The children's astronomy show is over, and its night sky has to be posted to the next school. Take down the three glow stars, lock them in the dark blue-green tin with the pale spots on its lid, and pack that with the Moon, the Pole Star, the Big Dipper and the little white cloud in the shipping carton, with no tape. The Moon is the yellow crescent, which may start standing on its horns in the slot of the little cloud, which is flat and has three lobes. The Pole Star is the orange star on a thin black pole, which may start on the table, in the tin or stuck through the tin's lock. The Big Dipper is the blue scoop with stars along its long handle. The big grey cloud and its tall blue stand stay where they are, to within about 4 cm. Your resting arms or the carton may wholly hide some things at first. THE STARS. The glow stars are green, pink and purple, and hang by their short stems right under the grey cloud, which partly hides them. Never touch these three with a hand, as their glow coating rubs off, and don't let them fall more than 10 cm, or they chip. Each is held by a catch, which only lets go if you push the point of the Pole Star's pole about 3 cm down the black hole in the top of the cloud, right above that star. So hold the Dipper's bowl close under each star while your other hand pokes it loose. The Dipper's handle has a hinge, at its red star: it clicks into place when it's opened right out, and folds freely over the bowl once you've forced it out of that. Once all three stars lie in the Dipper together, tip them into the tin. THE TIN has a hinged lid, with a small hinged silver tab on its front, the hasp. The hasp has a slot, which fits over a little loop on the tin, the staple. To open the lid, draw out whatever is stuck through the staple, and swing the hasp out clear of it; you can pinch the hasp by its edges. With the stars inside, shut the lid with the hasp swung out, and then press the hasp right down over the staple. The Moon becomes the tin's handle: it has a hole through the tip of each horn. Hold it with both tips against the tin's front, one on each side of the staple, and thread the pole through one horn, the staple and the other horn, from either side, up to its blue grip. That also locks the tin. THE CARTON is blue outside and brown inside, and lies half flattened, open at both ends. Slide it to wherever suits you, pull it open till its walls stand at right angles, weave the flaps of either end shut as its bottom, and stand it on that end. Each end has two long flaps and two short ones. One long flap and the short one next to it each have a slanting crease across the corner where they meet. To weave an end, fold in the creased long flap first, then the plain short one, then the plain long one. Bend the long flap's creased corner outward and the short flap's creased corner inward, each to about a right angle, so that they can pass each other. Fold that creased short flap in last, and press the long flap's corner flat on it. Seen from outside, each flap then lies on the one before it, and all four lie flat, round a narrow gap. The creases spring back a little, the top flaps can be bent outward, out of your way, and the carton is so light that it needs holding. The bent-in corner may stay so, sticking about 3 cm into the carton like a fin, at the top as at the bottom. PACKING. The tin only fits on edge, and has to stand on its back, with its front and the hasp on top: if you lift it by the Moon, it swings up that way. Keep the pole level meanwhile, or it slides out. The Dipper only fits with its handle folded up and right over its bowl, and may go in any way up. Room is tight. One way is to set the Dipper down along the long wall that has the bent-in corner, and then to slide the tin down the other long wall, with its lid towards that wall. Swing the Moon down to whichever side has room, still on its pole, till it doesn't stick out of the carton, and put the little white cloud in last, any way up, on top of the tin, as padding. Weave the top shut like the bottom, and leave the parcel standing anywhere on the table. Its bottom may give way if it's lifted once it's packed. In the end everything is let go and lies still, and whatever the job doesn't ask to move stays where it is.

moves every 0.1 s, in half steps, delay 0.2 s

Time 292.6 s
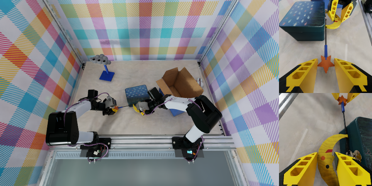C560 R502704329433574498476480595039 L457701332576563518524499403039

L501502497
L501502497
L501502497
L501502497
L499502496
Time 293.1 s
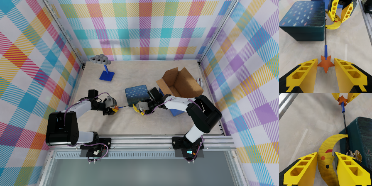C560 R501704329433574498476480595039 L458701332576563518524498403039

L499502496
L499502496
R501502497 L499502496
R501502497
hold
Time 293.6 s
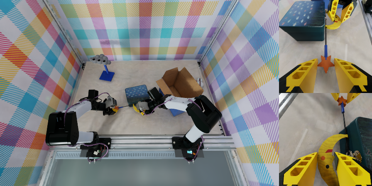C560 R501704330433574499476480595039 L458701332576563518524498403039

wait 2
L504500502
L510500508500498500490
L519500511
R501500497498498501490 L524500515502498499490
L527500515
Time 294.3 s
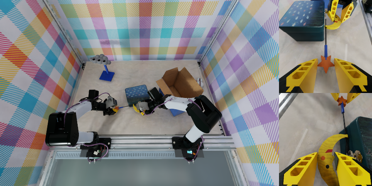C560 R502704329433574498476480595039 L459701332575563518524498403039

L527500515503496498490
L526500514
L523500513
R502502499499498503490 L519498514
L517500510502498499490
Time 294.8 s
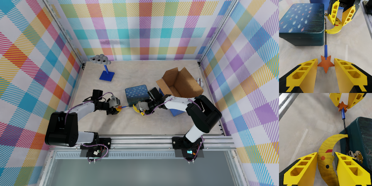C560 R501705329433574498475480595039 L465701333576563518524499403039

L516500509
L516502506502502499490
L515502504
L511502505
L507502503
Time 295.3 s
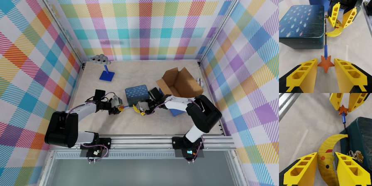C560 R502705329432573497475480595039 L467701334576563519524499403039

L505502504
L502502503
L502502503
L502502503
L502502503
L502502503
L502502503
hold
